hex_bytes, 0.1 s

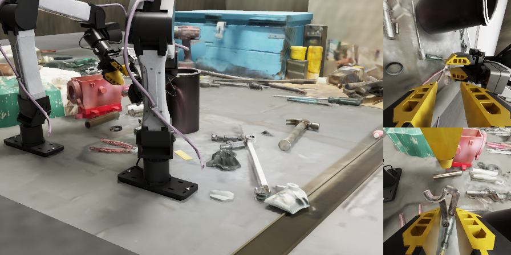R -169 304 1179, -57 59 57, 69 -3 72, 22. L -216 248 1220, 60 68 -41, 49 -73 -48, 40. Camera 438, 0 32 95, 100 -1 0

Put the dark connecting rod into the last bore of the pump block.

800800800800800800FFF7FB7EB85A80A8047F792D
